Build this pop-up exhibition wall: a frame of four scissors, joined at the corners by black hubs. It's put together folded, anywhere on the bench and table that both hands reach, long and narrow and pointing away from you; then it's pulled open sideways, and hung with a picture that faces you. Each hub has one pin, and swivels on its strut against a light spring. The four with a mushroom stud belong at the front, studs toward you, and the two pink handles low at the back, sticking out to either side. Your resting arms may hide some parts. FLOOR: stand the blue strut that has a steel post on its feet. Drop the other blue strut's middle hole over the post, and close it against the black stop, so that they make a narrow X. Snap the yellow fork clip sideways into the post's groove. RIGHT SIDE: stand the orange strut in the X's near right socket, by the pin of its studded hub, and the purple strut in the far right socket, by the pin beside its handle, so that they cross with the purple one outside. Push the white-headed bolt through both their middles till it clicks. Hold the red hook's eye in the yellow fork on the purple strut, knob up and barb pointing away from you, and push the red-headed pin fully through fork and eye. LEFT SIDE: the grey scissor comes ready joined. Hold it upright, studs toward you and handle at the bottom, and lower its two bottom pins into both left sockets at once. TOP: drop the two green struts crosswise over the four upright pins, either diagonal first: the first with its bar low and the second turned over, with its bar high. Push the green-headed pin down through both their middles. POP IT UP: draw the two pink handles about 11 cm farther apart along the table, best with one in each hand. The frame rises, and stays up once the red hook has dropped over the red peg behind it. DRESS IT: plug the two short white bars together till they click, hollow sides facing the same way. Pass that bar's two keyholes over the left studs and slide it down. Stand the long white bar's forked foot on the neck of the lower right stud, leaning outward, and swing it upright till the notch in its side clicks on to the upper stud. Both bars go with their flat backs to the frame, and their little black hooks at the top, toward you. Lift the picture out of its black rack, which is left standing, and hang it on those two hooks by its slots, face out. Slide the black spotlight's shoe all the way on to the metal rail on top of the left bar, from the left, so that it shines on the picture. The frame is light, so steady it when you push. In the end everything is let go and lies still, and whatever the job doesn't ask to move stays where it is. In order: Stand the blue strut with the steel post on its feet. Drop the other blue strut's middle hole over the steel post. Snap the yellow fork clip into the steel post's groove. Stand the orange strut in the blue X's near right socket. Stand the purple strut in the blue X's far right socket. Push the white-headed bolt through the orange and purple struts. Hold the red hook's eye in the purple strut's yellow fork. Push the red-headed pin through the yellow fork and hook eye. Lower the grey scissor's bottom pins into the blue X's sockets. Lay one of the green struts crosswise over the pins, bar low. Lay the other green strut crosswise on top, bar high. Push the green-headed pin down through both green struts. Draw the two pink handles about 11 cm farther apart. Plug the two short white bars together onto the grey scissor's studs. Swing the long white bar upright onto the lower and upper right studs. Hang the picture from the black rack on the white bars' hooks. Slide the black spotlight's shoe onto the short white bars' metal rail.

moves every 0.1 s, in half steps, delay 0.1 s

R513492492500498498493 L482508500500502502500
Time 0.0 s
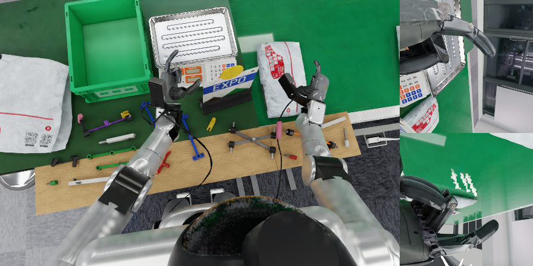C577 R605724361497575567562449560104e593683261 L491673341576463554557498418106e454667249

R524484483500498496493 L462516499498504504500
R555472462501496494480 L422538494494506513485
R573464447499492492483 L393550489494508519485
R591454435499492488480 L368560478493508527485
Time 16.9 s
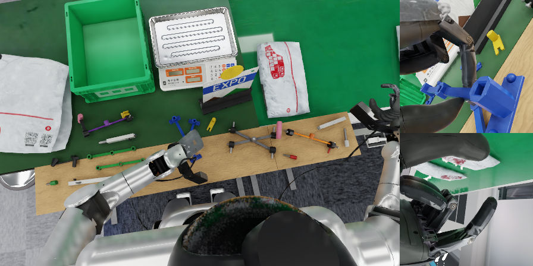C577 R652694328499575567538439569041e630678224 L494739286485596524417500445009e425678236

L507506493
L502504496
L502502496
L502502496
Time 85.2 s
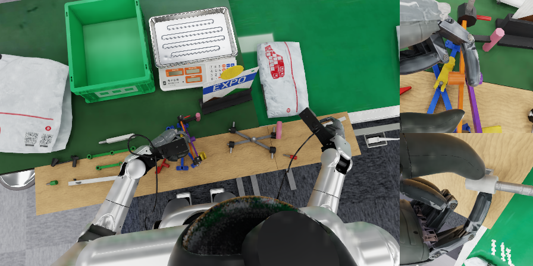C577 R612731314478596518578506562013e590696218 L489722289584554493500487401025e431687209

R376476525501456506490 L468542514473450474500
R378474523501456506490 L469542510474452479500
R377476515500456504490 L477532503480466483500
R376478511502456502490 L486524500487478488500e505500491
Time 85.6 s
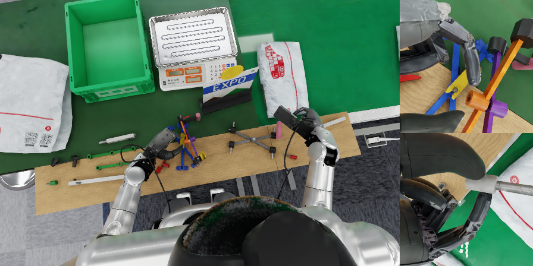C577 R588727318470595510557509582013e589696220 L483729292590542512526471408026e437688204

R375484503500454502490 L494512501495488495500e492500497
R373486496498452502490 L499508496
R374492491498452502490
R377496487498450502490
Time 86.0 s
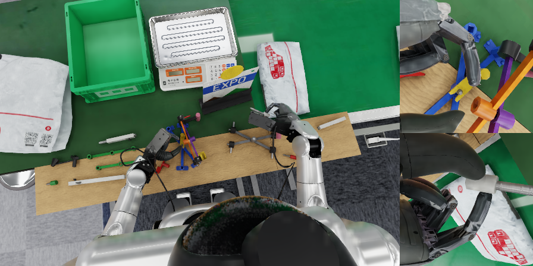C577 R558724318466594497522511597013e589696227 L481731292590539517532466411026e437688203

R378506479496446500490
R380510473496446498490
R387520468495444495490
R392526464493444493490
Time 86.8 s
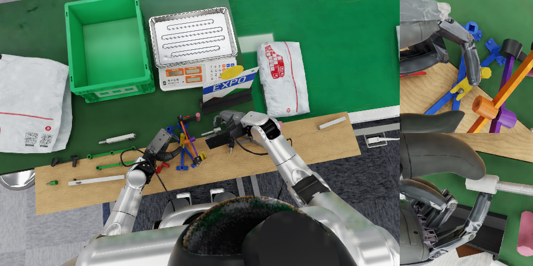C577 R517733305484593468454521586013e585691247 L481731292590539517532466412026e436688203

R488506497500492500490
R496502500
hold
hold
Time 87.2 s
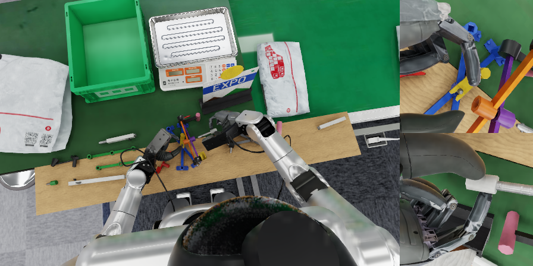C577 R515734304485593468451521585013e584690250 L481731292590539517532466411026e436688203

hold
hold
L508504503498500500500
L518508504496500500500
L524508505
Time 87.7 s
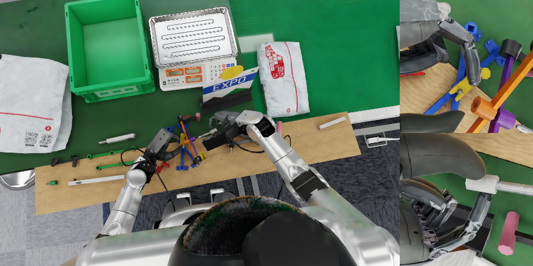C577 R515734304485593468451521585013e584690250 L482732292590540517532465412026e436688203

L522506503496500500500
L518504502
L516504502
L514506502
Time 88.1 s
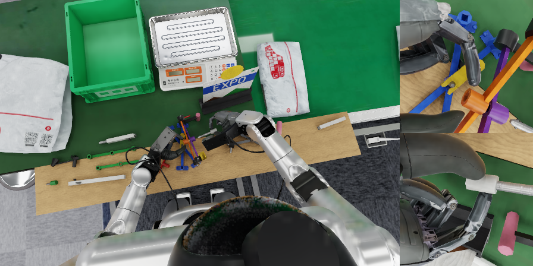C577 R515734304485593468451521585013e584690250 L486733293590540516532463413026e438688205

L510504501e491500509
L510504501e491500509
Re498500500 L500504502e489500507
L506504501
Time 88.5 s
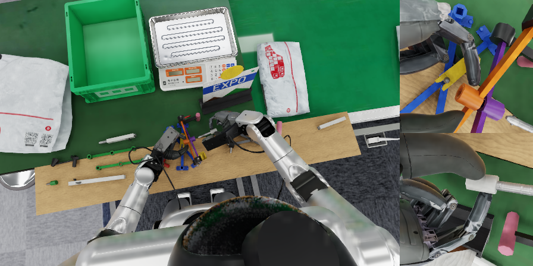C577 R515734304485593468451521584013e584690250 L488734293590540516532463413026e438688207

L502504500
L502502500498500500472
L502500500498500500472
L502498500500500500485
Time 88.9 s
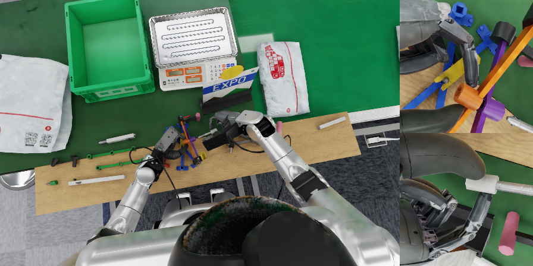C577 R515734304485593468451521585013e584690250 L488734293590540516532462413017e437688207

L502498500500500500486
L502500500500500500486
hold
L500500498
L500500498498500500490
hold
Le490500503
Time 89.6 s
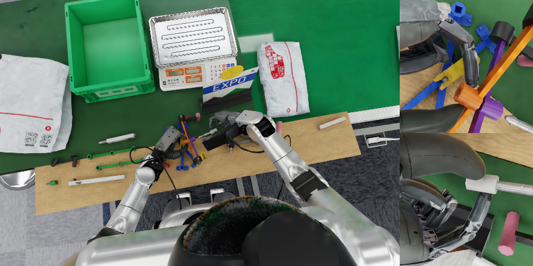C577 R515734304485593468451521585013e584690250 L489734293590540516532462413017e437688207

Le490500503
L496502500
hold
hold
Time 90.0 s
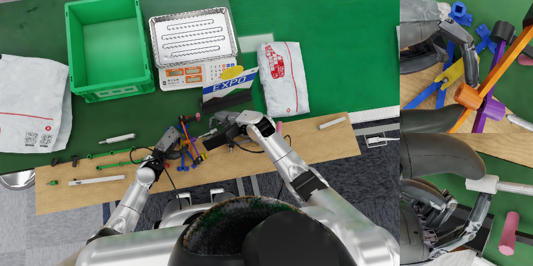C577 R515734304485593468451521585013e584690250 L489734293590540515532462413017e437688207

hold
hold
hold
hold
R498500500498502500490
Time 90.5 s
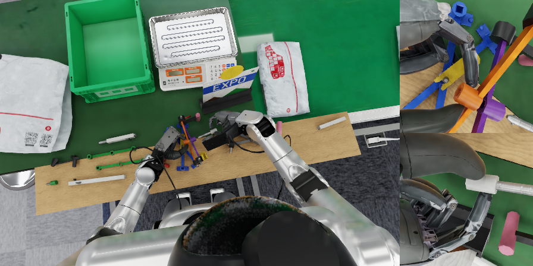C577 R515734304485593468451521585013e584690250 L488734293590540515532462413017e436688208

R498500500494502499490
R496502498492502499490
R494500499492502499490
R490498499494500499490
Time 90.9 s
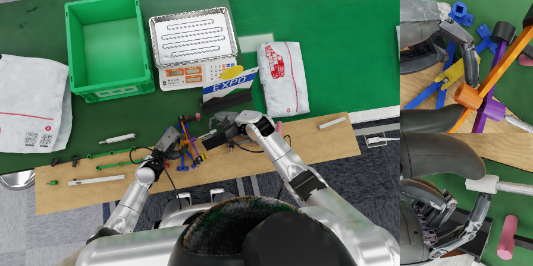C577 R515735303485592463452526584013e583690250 L488734293590540515532462413017e436688208

R486498498
R482498496
R481498494
R481500492
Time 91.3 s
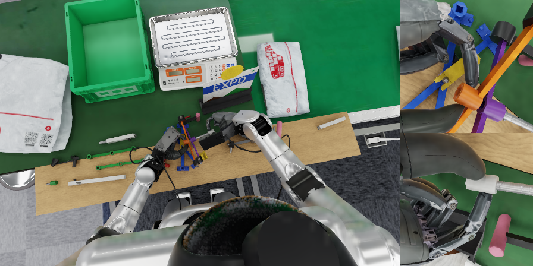C577 R512734303485591462452527584013e581690250 L488734293590540515532462413017e436688208

R483500492
R483500492
R481500492
R479500489
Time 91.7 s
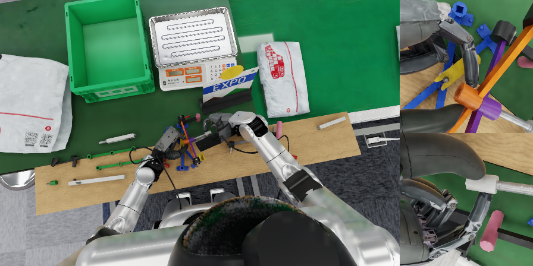C577 R509734302485591462452527584013e578690250 L488734293590540516532462413017e436688208

R479500489
R481500492
R481500492
R481500490
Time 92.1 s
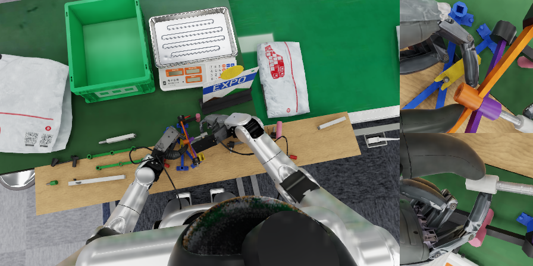C577 R505734300485591462452527584013e576690249 L488734293590540516532462413017e436688208

R479500489
R479500489
R481500490e497498506
R485500492e501498506
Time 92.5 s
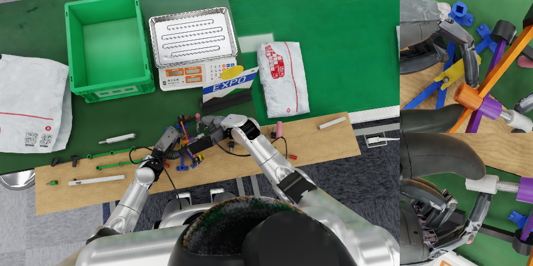C577 R501734299485591462453527584013e574690249 L488734293590540516532462413017e436688208

R489502493
R487500492
R487500492
R487500492
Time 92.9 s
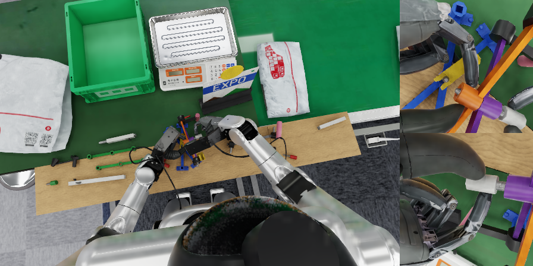C577 R500734298485592462453527584013e573690249 L488734293590540516532462413017e436688208

R487500492
R491500493
R493500493
R495500493
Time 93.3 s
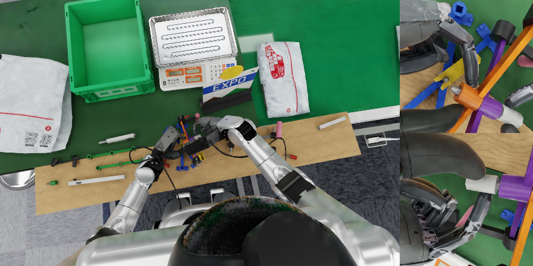C577 R499734298485592462453527584013e573690249 L488734293590540516532462413017e436688208

R495500493
R495500493
R495500493
R495500493
R495500493
R493500493
R491500493
R489500493
R487500490
R487500490
R487500490 L504500499
R489500491 L504500499
R491500491 L504500499
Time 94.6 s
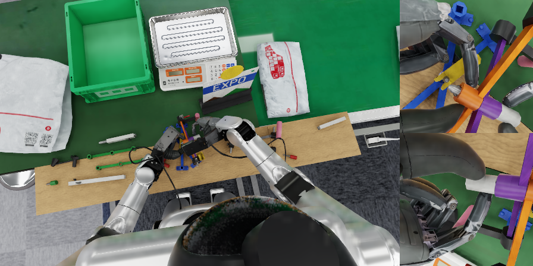C577 R498734298486592463453527584013e572690249 L488734293590540516533462414017e436688208

R500500500500500500490 L504500499
L504500499
L504500499
L504500499
L504500499500502500522
L504500499500502500522
L504500499500502500515
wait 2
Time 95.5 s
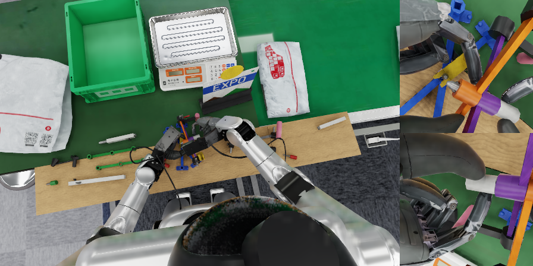C577 R498734298485592463453527584013e572690249 L489734293590540515532461413031e436687208

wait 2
L490496499
L482492498
L472490495
L471492492
